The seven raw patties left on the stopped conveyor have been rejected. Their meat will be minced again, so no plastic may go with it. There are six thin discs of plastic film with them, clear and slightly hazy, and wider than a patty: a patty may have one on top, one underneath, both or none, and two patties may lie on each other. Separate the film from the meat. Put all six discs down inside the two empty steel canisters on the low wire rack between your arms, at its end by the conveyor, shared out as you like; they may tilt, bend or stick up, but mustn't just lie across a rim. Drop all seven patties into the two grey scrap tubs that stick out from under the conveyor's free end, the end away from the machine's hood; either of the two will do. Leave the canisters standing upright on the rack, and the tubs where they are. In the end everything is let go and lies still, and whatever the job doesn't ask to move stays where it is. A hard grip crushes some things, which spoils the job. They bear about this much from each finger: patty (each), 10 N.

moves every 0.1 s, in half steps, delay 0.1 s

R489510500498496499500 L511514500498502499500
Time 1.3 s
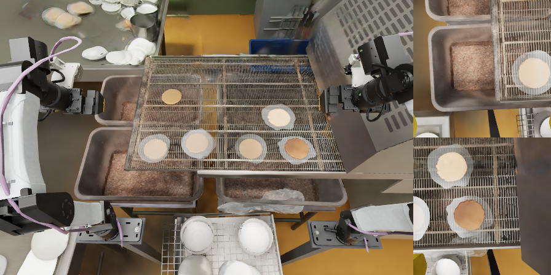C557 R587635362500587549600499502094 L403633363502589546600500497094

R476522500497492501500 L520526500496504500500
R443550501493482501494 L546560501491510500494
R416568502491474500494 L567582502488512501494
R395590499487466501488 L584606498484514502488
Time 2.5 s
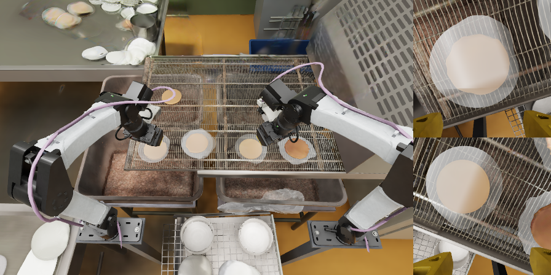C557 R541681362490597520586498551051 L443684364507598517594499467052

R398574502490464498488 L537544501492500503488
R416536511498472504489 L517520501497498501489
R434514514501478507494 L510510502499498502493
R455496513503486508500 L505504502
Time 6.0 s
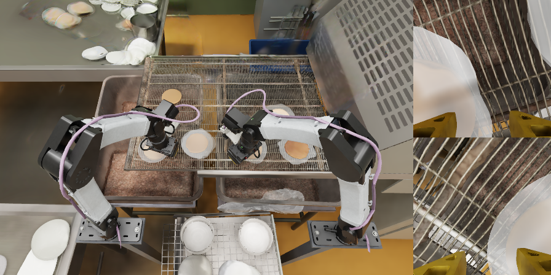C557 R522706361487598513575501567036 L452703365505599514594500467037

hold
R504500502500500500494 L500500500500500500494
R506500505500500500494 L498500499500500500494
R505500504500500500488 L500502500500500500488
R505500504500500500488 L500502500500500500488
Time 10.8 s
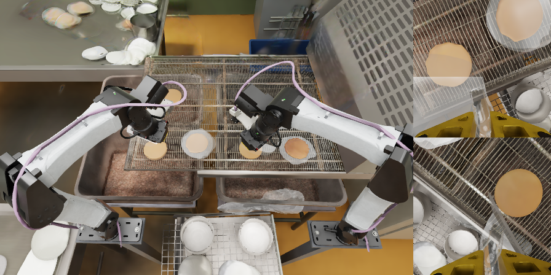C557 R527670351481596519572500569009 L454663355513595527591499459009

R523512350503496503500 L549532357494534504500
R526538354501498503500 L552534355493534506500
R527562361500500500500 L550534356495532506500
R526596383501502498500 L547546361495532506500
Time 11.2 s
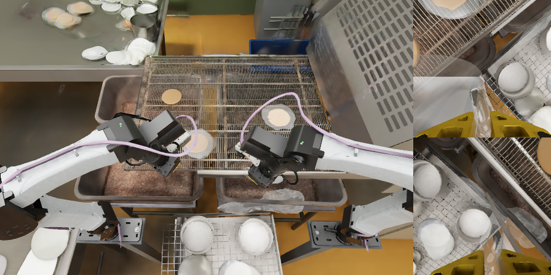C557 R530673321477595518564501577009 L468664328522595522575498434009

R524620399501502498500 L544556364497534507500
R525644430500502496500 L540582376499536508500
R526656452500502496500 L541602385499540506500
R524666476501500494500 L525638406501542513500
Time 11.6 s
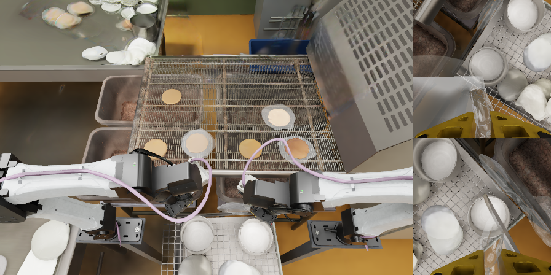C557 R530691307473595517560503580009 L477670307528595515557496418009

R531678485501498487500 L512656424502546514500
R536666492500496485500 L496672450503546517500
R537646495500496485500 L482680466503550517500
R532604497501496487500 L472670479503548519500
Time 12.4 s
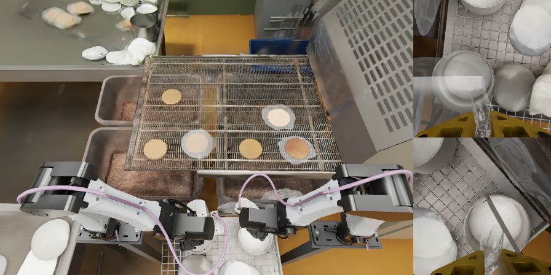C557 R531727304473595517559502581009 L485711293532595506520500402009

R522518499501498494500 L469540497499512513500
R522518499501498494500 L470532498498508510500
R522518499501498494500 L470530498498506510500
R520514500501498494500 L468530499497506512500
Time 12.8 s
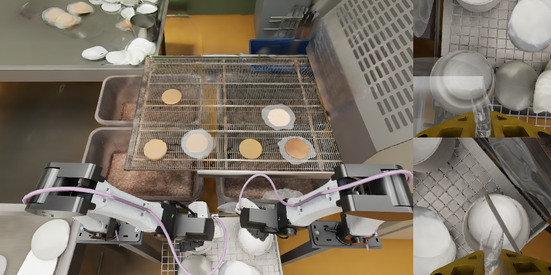C557 R532728304474595517558502581009 L485713292532595506515501401009

R509506500 L470530499497506512500
L475524497498504510500
L486512496
L496504498
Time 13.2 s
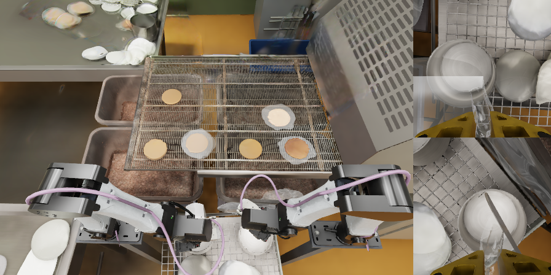C557 R533729304476596517558500582009 L482716292527596504513500401009

hold
hold
hold
hold
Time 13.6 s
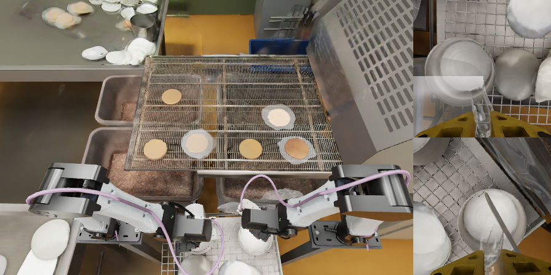C557 R533729304476596517557500582009 L481717292527596503512500401009

hold
hold
hold
hold
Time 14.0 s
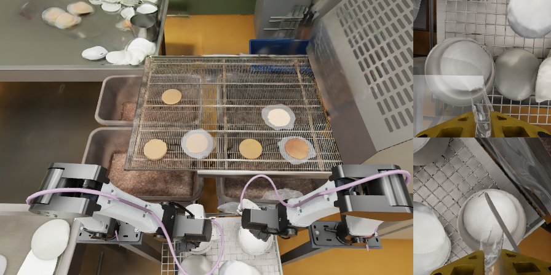C557 R533729304476595517557500582009 L481717292527596503512500401009

hold
R502516501 L500514500495502498500
R503530499 L501528498488504497500
R510560498499498497500 L494560493476510500500
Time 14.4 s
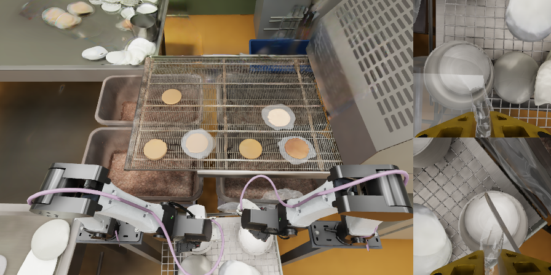C557 R533731304474595517557501582009 L483718292529596502512498401009

R512580497 L491584487464514501500
R516592494499496493500 L484598482459518503500
R519594493499496493500 L480598476457522503500
R511584485 L483580475466520502500
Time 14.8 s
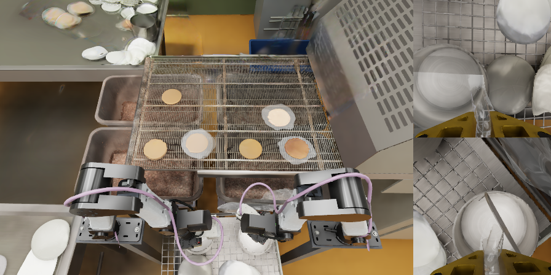C557 R534746304474595517556501583009 L483735292531594484509481402009

R504576477 L486564476475516502500
R489560462 L495548482485512500500
R471546452 L502542490490508498500
R462534443499506506500 L508538497495504498500
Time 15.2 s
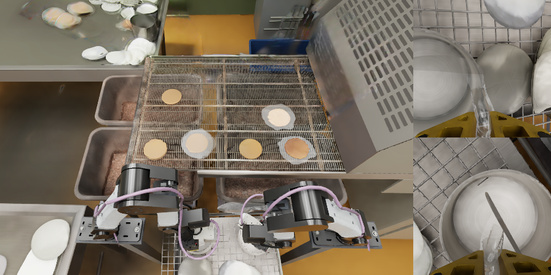C557 R537757299478596516553498585009 L480745290528593474504472404009

R463530442499510508500 L513536499495504496500
R467534466499512508500 L517536501
R475538491499512506500 L517536501
R482536510500512504500 L515532500
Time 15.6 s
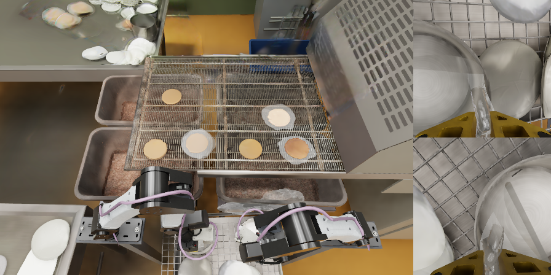C557 R534763290476596516552499586009 L479752290528592473503471404009

R483530514498510504500 L515528500
R480516511498508504500 L515516500
R478506510498506504500 L515506500
R479502508498506505527 L515498500499500497528
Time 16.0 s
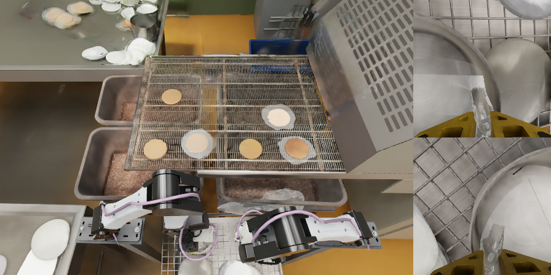C557 R534767291477596516553498585009 L479757290527592473502471404009

R481500507498506504527 L517498501497500497528
R482500505498506504515 L517498501497500497516
R482500505498506504500 L511498500
R487500505
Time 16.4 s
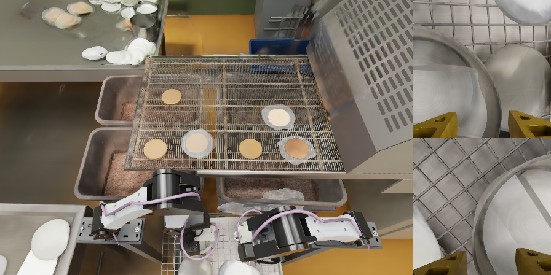C557 R533767291475596516554499584035 L481756290529592472502470405036

R494502504
R499502502
hold
hold
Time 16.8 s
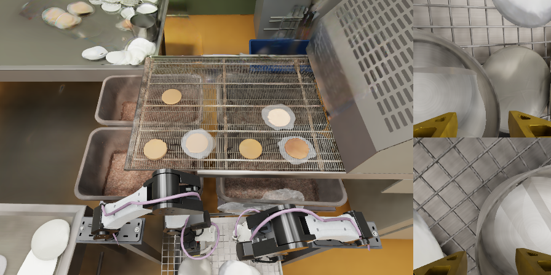C557 R532768292475595516555500584035 L481756290529591471502470405036

hold
hold
hold
hold
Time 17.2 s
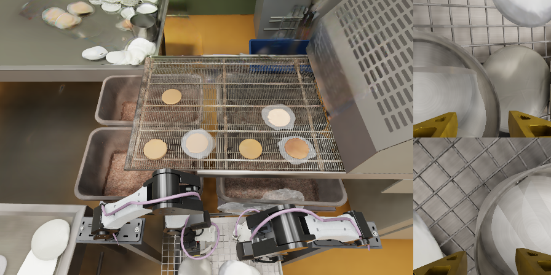C557 R532768292475595517555500583035 L481756290529591471502470405036

hold
hold
hold
hold
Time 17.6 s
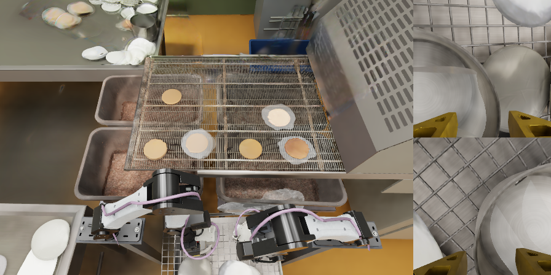C557 R532768292475595517555500583035 L481756290529591471502470405036

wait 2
R501484498
R501466498
R496418498 L502484501
R484372497499498506500 L500470500
R470336498499500513506 L508424501502498496500
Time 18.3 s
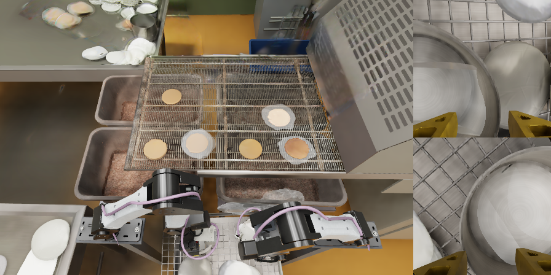C557 R536759292482597517555496583035 L479756290525592471503469405036

R470326499496502514506 L515382505504498491500
R479324504495504511509 L518350508508492488507
R484326506496504509506 L519340511511486485507
R481328507496504509509 L513338515513482486510
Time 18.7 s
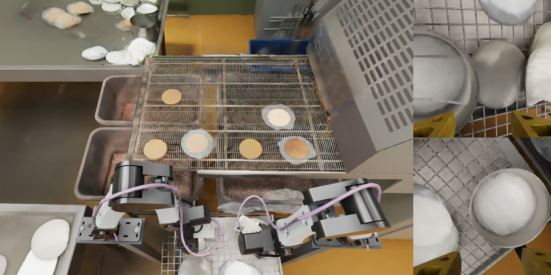C557 R536731294484597517557495582046 L480734290527592472504470405042

R465324504495502515507 L512340516515478487507
R466324518494504517511 L513344519516476488510
R477326531495504515508 L530338527517474486507
R504352563494502513512 L552340550521472483512
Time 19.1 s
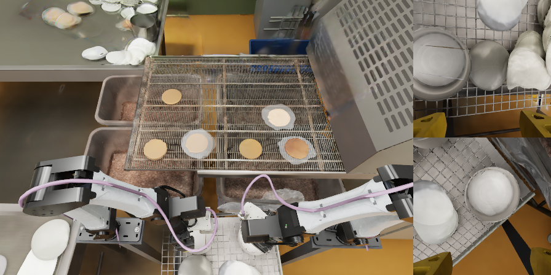C557 R536707296486598516561495579058 L478712292528594479512475404053

R524376588494498513509 L564346568522470481509
R547420611496494509512 L577382598523470484512
R558452620496490509508 L583410623524468486509
R567482624498484505510 L587454638521470492511
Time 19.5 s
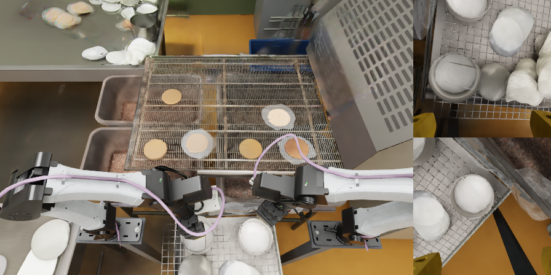C557 R545690316487598514570499571076 L489687304538592492526481405071

R574500623498480504506 L584488641521476496507
R578512618497476501509 L584508641521480498509
R578520618498476499507 L588510640521484496506
R573526621498474499508 L593508640520484496509
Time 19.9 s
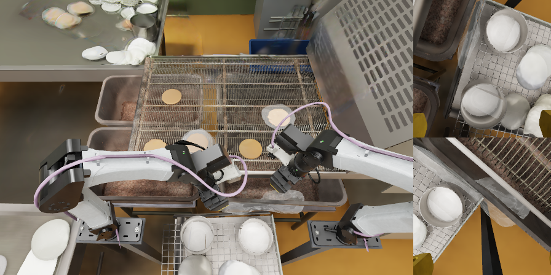C557 R561692339489599511574500568088 L503689327537593503539487409082

R567518629501476503505 L590508641520484496507
R554508623504476506500 L590508641520482496508
R544506612505478504500 L588510640521482496505
R525502581506478505500 L578508625519484497500
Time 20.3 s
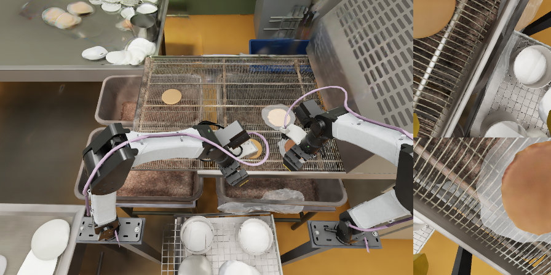C557 R574697358491599506573502569092 L518693349538592512547492412093

R512498560506482505500 L566510611518484499500
R499490537508484506500 L545504581515488500500
R493488525508488506500 L528502559513490501500
R488488517506490505500 L513496534510494502500
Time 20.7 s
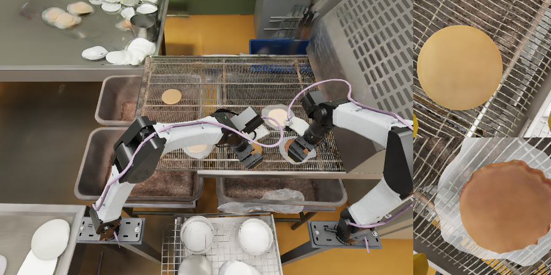C557 R577698364491599506569502572092 L527696363537591519552496415093

R488488517506492505500 L507492523509496500500
R488488517506494505500 L504492515506496501500
R489488515506494505500 L502494514506496501500
R491490511506496505500 L502494514506496501500
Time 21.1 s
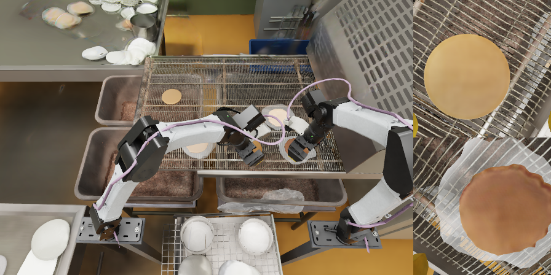C557 R576698365489599507568502573092 L527696364537591520553497415093

R494494508505498504500 L503496512506496501500
R497496503 L502496510506496501500
R499496502 L501498507
R499496502 L502498505
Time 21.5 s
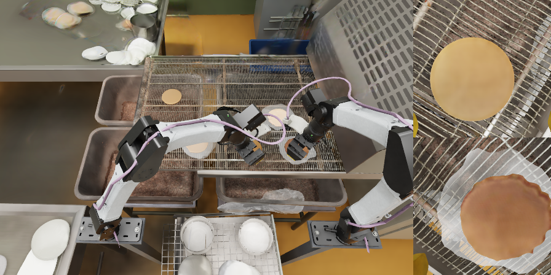C557 R576698365488599508567502574092 L527695365536591522554499416093

R500496500
R500496500
hold
hold
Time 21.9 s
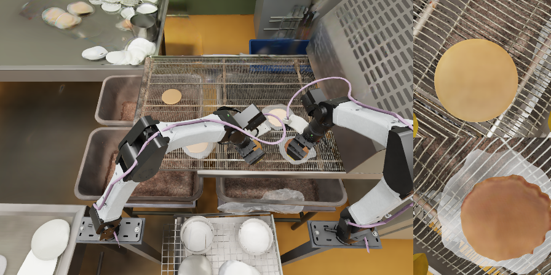C557 R575697366488599508567502574092 L527695365536590523554500416093

hold
hold
hold
hold
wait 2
